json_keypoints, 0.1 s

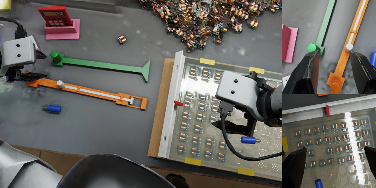R 279 -73 142, -8 49 -87, 99 15 -1, 79. L 185 315 88, 43 -48 -76, -80 -60 -8, 40. Camera 100 17 724, 20 11 -97, 47 -88 0
{"right": {"points": [288.9, -131.8, 246.2, 230.0, -80.3, 142.7, 327.6, -65.7, 141.5]}, "left": {"points": [132.7, 372.0, 180.2, 160.9, 297.0, 86.1, 208.5, 332.5, 90.9]}}

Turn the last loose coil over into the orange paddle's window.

{"right": {"points": [288.8, -131.8, 245.9, 229.2, -80.3, 142.6, 327.9, -65.5, 141.2]}, "left": {"points": [127.1, 362.0, 177.4, 167.5, 289.5, 85.6, 209.9, 332.0, 90.4]}}
